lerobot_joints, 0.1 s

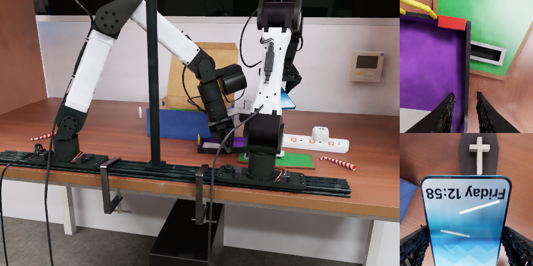R joints -7 109 92 -51 -12 -28, 448 -273 141, 39 16 -91, 38 -92 0, 76. L joints -65 115 75 -32 7 12, 169 -151 28, 3 -33 -94, -98 -20 4, 23. Camera -749 -257 367, 93 19 -31, 20 -98 1
{"right_j1.pos": -7.2, "right_j2.pos": 109.4, "right_j3.pos": 91.8, "right_j4.pos": -50.8, "right_j5.pos": -11.7, "right_j6.pos": -27.9, "right_grip.pos": 86, "left_j1.pos": -65.3, "left_j2.pos": 114.8, "left_j3.pos": 74.8, "left_j4.pos": -31.6, "left_j5.pos": 6.9, "left_j6.pos": 12.4, "left_grip.pos": 26}

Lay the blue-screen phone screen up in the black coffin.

{"right_j1.pos": -7.2, "right_j2.pos": 109.4, "right_j3.pos": 91.8, "right_j4.pos": -50.8, "right_j5.pos": -11.7, "right_j6.pos": -27.9, "right_grip.pos": 39, "left_j1.pos": -65.3, "left_j2.pos": 114.8, "left_j3.pos": 74.7, "left_j4.pos": -31.6, "left_j5.pos": 6.9, "left_j6.pos": 12.4, "left_grip.pos": 25}
